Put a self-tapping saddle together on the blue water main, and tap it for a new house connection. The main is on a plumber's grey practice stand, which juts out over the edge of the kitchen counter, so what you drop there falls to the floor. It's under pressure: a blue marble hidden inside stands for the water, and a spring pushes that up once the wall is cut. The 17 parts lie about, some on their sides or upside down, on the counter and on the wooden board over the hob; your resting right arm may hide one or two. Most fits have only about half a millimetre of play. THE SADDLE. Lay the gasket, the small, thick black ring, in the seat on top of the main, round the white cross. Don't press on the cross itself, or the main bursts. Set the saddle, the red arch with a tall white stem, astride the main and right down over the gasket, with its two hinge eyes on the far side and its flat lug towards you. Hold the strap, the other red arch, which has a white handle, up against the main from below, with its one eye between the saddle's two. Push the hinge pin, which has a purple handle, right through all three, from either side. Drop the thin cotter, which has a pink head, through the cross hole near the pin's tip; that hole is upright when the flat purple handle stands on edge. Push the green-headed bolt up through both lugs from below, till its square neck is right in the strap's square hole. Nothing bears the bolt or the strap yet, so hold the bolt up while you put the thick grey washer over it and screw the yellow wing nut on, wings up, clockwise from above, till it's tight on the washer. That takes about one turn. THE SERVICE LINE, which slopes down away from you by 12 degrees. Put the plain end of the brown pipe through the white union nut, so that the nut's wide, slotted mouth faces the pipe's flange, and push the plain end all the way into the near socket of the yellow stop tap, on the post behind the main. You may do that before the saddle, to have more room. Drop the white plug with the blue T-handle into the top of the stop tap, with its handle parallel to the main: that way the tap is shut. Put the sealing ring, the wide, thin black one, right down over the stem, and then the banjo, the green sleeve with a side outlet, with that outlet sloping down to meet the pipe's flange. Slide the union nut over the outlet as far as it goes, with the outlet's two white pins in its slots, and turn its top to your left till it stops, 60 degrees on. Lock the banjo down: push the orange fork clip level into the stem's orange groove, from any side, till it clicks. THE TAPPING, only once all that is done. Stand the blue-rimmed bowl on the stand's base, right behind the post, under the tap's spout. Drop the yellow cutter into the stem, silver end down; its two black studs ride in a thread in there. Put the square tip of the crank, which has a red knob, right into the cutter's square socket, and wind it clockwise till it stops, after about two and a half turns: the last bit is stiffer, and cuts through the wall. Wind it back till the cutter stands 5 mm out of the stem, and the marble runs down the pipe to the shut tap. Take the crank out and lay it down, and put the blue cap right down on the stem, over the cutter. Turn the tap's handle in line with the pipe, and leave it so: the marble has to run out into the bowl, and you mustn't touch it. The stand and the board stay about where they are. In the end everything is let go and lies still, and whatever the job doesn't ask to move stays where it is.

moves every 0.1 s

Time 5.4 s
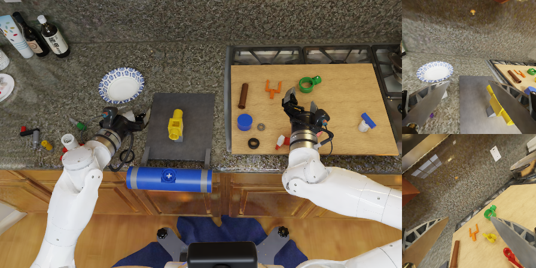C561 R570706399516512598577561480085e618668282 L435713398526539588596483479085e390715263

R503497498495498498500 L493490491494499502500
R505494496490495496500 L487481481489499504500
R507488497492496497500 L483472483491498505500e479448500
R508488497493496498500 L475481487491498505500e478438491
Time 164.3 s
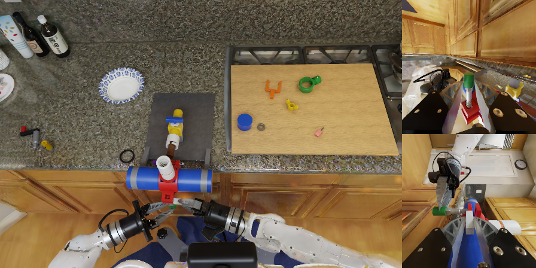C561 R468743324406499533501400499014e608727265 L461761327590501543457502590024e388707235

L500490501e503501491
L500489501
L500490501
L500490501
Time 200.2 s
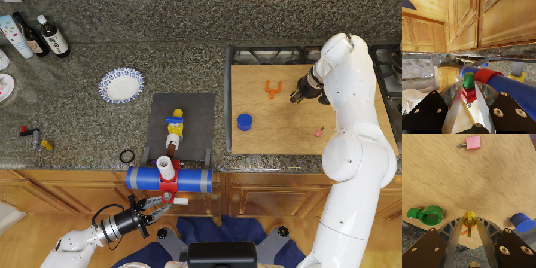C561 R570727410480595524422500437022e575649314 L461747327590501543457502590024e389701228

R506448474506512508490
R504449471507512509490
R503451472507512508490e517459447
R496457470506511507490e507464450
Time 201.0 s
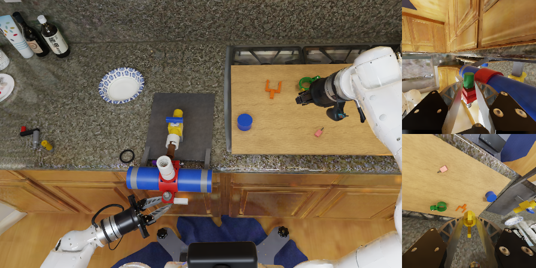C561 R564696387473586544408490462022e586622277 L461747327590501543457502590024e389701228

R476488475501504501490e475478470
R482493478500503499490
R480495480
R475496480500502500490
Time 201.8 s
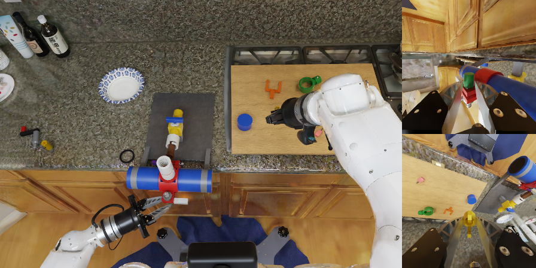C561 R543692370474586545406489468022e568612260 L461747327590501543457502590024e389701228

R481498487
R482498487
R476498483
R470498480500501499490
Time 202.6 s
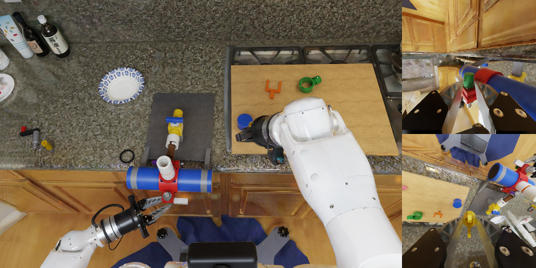C561 R523691356475586545405488470022e552610246 L461747327590501543457502590024e389701228

R483499487
R482499487500501499490
R476499483e475506481
R471498480500501499490
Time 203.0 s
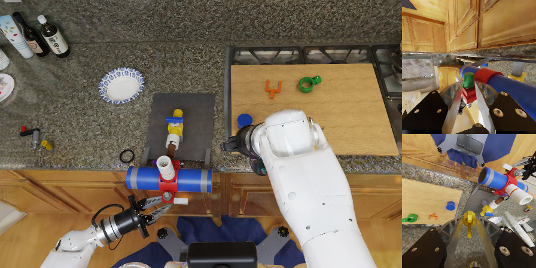C561 R513691349475586545405487472022e544612240 L461747327590501543457502590024e389701228

R483499488
R482499488
R476499483500502499490e492506483
R471499480e493507482
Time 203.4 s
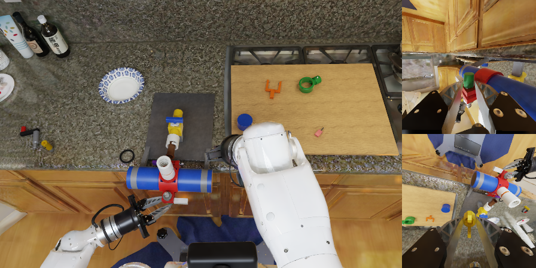C561 R504690343477586545404488474022e538615233 L461747327590501543457502590024e389701228

R480499487
R481499487
R475498484500501500490e495506487
R470498481e496507486
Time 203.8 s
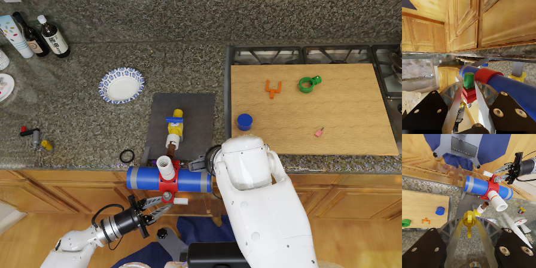C561 R495690336477586545404487475022e535617228 L461747327590501543457502590024e389701228

R479498487
R480499488501500499490
R475501485500501499490e497503495
R472501484e502500498
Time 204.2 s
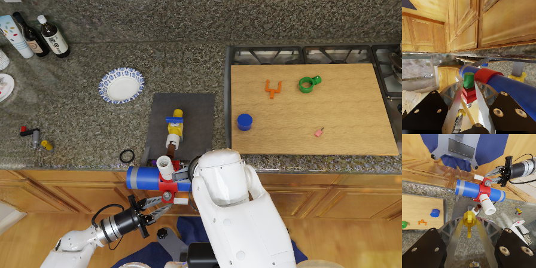C561 R486691330478587545404488476022e533620225 L461747327590501543457502590024e389701228

R468505483498498499490
R468508485498498498490
R475507490499499497490e499496510
R476513491498497497490e505489521
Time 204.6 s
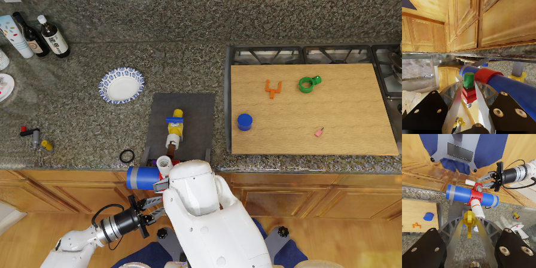C561 R475694325480588542404490475022e531620227 L461747327590501543457502590024e389701228

R470518489495494497490
R479516493496496497490
R485521501496495496490e499490534
R486528505495493494490e501487549
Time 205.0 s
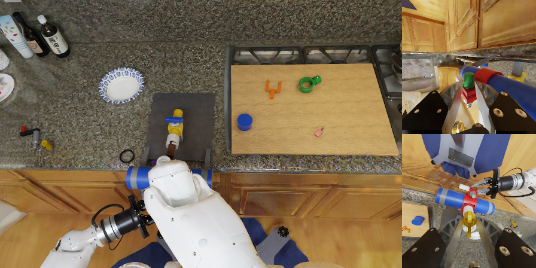C561 R467702323482592536405494468022e530616237 L461747327590501543457502590024e389701228

R484531502493492495490
R486529504494492495490
R490528506494493495490e494499547
R491525506495495495490e500499548
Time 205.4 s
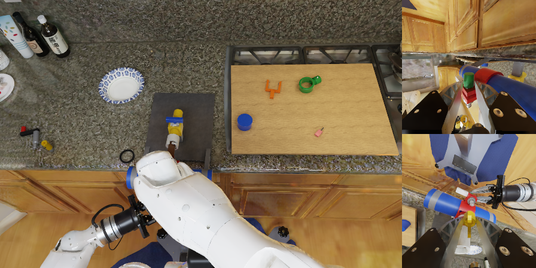C561 R463714325487596526409499459022e527615254 L461747327590501543457502590024e389701228

R491519504495495497490
R492513503497496498490
R496512503498498498490
R498510503e509501529
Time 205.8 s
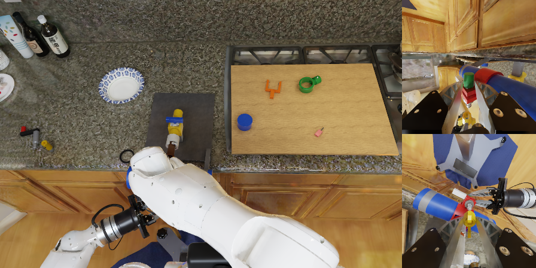C561 R461720326489597522411501455022e525616264 L461747327590501543457502590024e389701228

R499509503e514501532
R495507499498498501490
R497507500
R498507501499499499490
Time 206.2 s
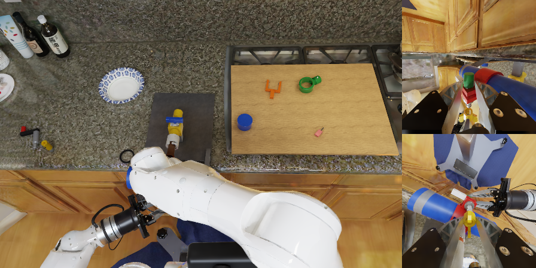C561 R460723326489597520411500454022e529617273 L461747327590501543457502590024e389701228

R498507502e506505522
R499505503e510504523
R497501499
R498498501
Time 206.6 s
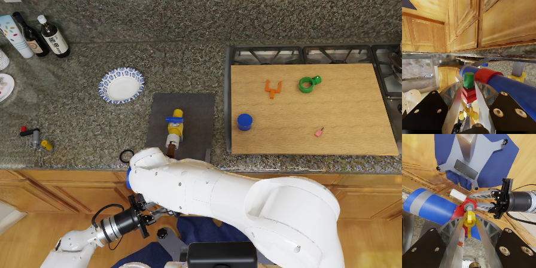C561 R460725326490598520412501453022e530618278 L461747327590501543457502590024e389701228

R499498502
R499499502
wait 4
R499501501501499500490
R499504501502499499490
R500506499
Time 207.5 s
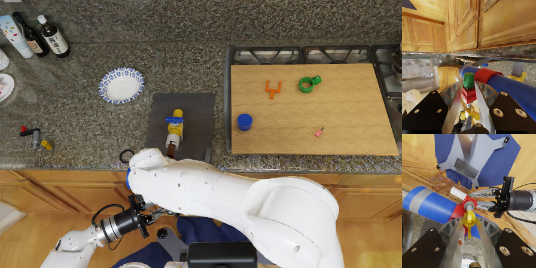C561 R459725327490597521412502453022e530618279 L461747327590501543457502590024e389701228

R501507498e504503512
R500506499e506504516
R500507497
R500506498
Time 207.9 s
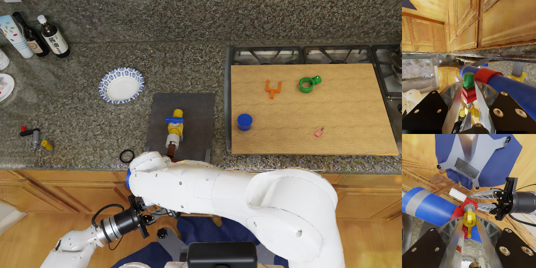C561 R460728327491597522412502453022e531619282 L461747327590501543457502590024e389701228

R500506499
R500506499e502504510
R500505499e503503509
R501504498
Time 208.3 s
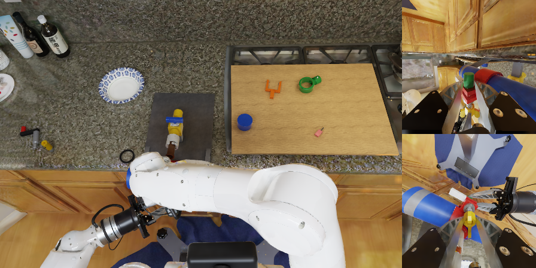C561 R459728327490597522412502453022e532620284 L461747327590501543457502590024e389701228

R501504498
R501504499
R501504499
R501504498
R501504498
R501504499
R501504499
R501504498
R502504498
R502504499
R502502498
R503501498
R502501497
R502502497e504502508
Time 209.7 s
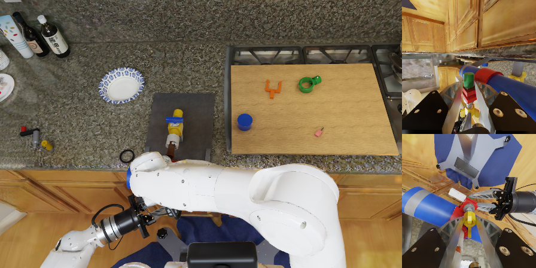C561 R459728327490597522412502453022e532620285 L461747327590501543457502590024e389701228

R500502498e504504510
R498501499
R498500501
R499500503
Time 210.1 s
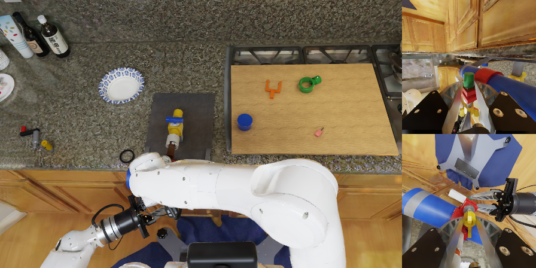C561 R459728326491597521412502453022e533621287 L461747327590501543457502590024e389701228

R500500503
R501500503e505503509
R502500502e507503510
R502499500
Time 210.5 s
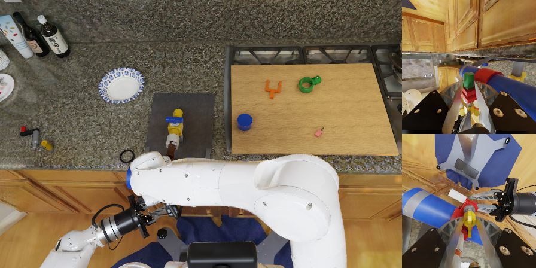C561 R460729327490597521412502452022e534621289 L461747327590501543457502590024e389701228

R502499499
R501500498
R500500498
R499501499e500504506
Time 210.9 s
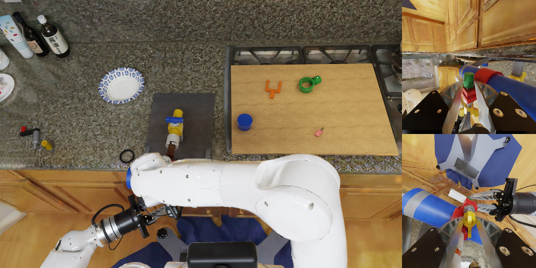C561 R460728326491597522412502453022e535621290 L461747327590501543457502590024e389701228

R498501500e501505508
R498501501
R499501501
R501501501
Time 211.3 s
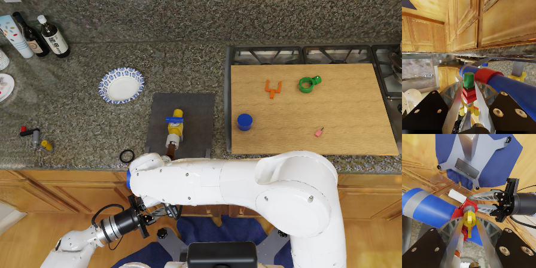C561 R459729326491597522412503453022e535623292 L461747327590501543457502590024e389701228

hold
hold
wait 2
R500500500500501500514
R500500500500500500508
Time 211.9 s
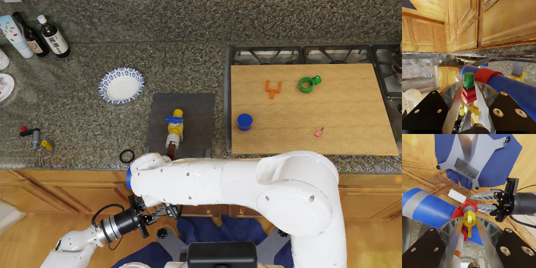C561 R459729327491597522412502453027e535622292 L461747327590501543457502590024e389701228

R500500500500500500506
hold
hold
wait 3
R501496500
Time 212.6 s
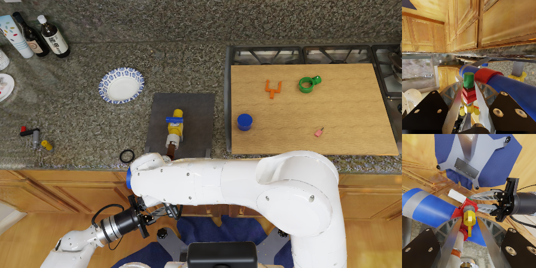C561 R460729326491597521412502453030e536622291 L461747327590501543457502590024e389701228

R501491499
R501479499
R499470497
R498479499
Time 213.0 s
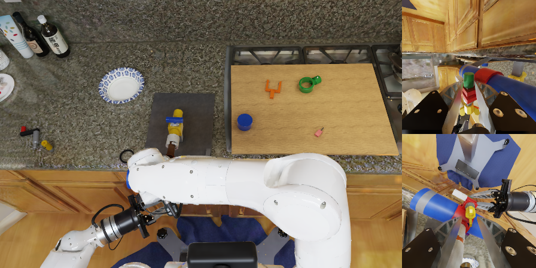C561 R460722326491597521412502453030e538621289 L461747327590501543457502590024e389701228

R498492500
hold
hold
R500498500502499506500
R499496501504498513500
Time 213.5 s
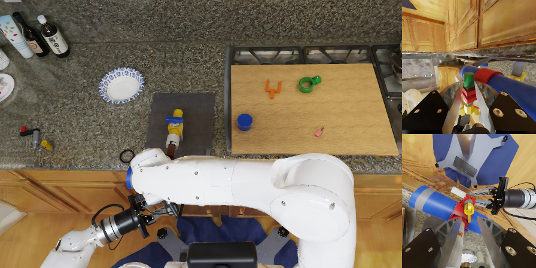C561 R459720326484596524412497452030e542620289 L461747327590501543457502590024e389701228

R501495500504498516500
R502495500504498516500
R503498500508478503500
R504500499514459490500
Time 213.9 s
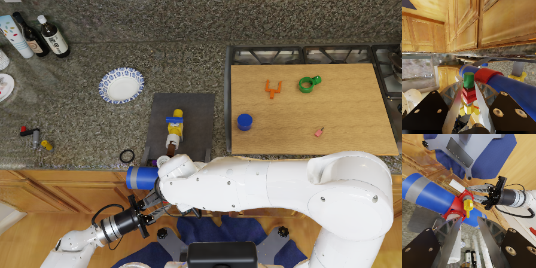C561 R460719327468591527427495432030e554619290 L461747327590501543457502590024e389701228

R500500499516454487500
R498500498515454487500
R498500498515454487500
R497500498515454487500
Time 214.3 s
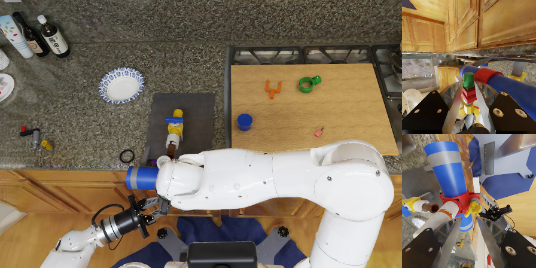C561 R460719327469591527485524404030e558625298 L461747327590501543457502590024e389701228

R498499497515452487500
R498499498517449485500e500498498
R500499500520443483500e492481478
R507501503523439479500e488474469
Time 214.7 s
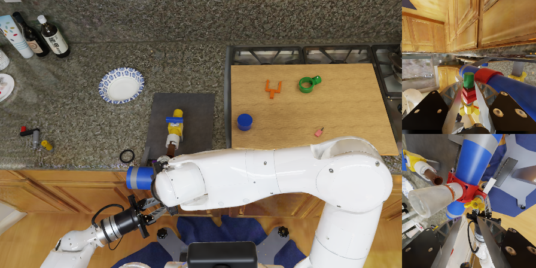C561 R456717325463589525542540419030e559627301 L461747327590501543457502590024e389701228

R513505504525437476500e487476470
R516505505525439476500e488481474
R513504505522446479500
R506502504518453484500
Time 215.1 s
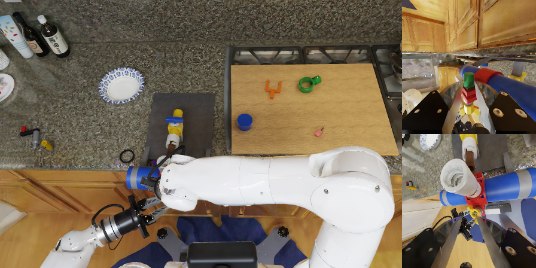C561 R459718326467591526593536494030e555620292 L461747327590501543457502590024e389701228

R503507502510474491500
R502511501503494497500e493497495
R502514499e492497496
R502514500
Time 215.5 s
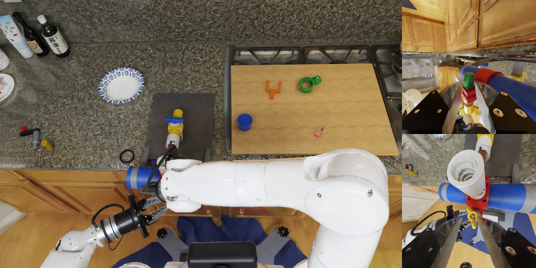C561 R460722326467591526595531509030e553620291 L461747327590501543457502590024e389701228

R502515500
R502515499
R502510499493518505500
R501504499487535510500
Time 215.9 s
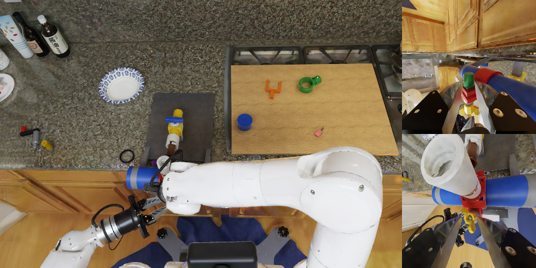C561 R460726327468591527593536489030e552620293 L461747327590501543457502590024e389701228

R500501498486539512500e500500501
R499500498486539512500e500500500
R501501500486540511500
R500501499486540512500
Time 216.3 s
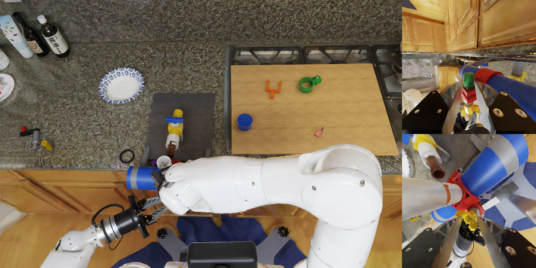C561 R460726326468591527561541433030e553622295 L461747327590501543457502590024e389701228

R498500499486540513500
R499500499486539512500
R498500498485539512500e497496495
R498499499486539513500e492488483
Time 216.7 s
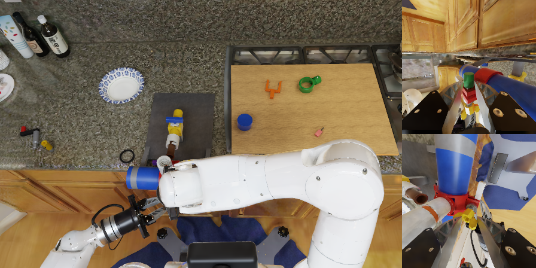C561 R460726325467591525506529404030e554624297 L461746327590501543457502590024e389701228

R500499504487542512500
R502500505487543511500
R502499505487542511500
R503500504487541511500
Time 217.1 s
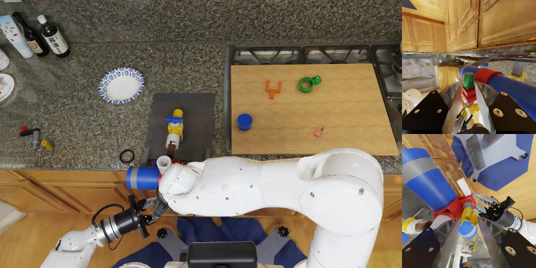C561 R459726325467591526445504417030e551620291 L461746327590500543457502590024e389701228

R503501503487541511500
R503502502486540511500
R502502501486540511500
R502502501486540511500
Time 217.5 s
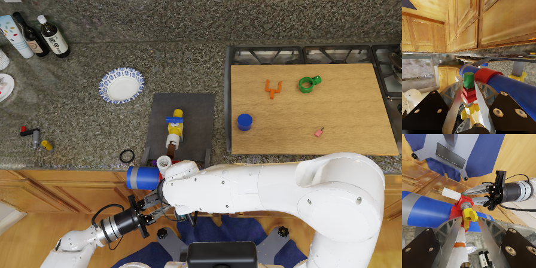C561 R460726326467591527409478464030e550618289 L461746327590500543457502590024e389701228

R502502500486540511500
R501501499486540511500
R500501498486539511500
R499500498486539512500
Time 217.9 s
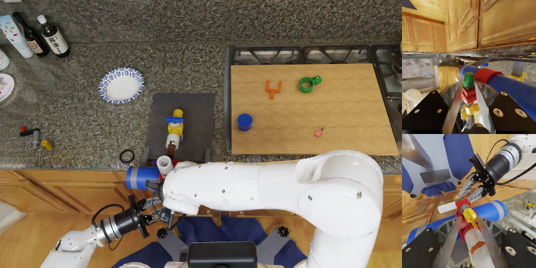C561 R460726327469591527412462527030e551620291 L461746327590500543457502590024e389701228

R498499499486540513500
R499500499485540513500
R499501498485540512500
R499500498486540512500
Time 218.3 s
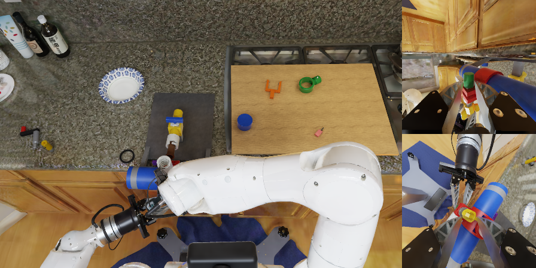C561 R460726326469591527452460578030e554623296 L461746327590500543457502590024e389701228

R498499499486539513500
R499500500486539512500e499498497
R500500501486540512500e492488484
R501499504487542512500
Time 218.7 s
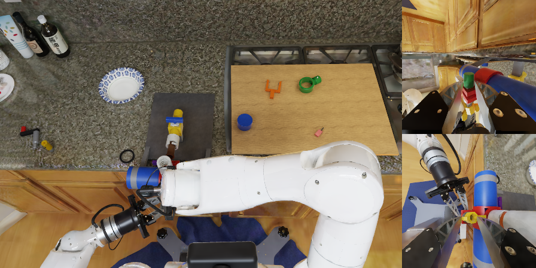C561 R459726325467591525510477597030e554623296 L461746327590500543457502590024e389701228

R503500504487543511500
R503500505487543511500
R502496505496517504500
R503493504504492496500
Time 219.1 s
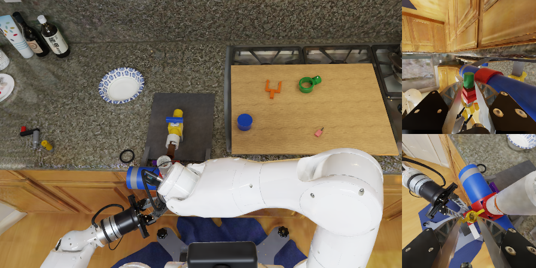C561 R460725325468591526547492588030e552620291 L462746327590500543457502590024e389701228

R502485503505489496500
R500479504503494498500 L499502501
R499484504502497500500 L499502501
R498493503 L499502501
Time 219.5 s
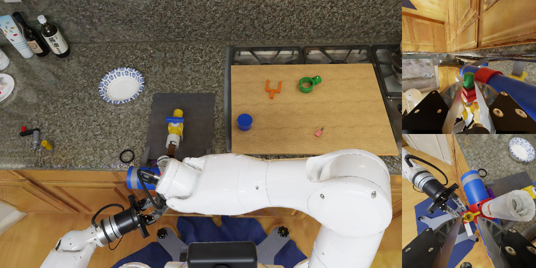C561 R460720326468591527539487591030e554620291 L462746327590500543457501590024e389701228

L499502501
L499502501
L499502501
L499502501
L499502501
L499502501
L499502501
L499502501
L499502501
L499502501
L499502501
R500499500 L499502501
R501498500 L499502501
R501499500506481494500 L499502501
R501499500513463489500 L499502501
R498499499515457488500e508510515 L499502501
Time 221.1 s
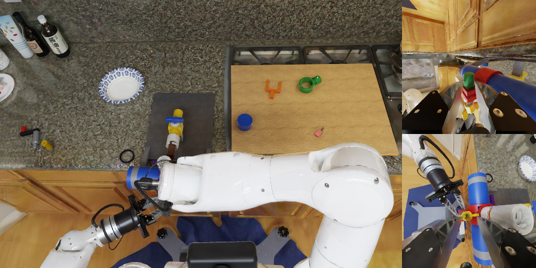C561 R460719326468591527505473596030e556622295 L462746327590500543457501590024e389701228

R499499499515455488500e502502502 L499502501
R502500500516454485500 L499502501
R505500502518452484500 L499502500
R504500503519451484500 L499502501
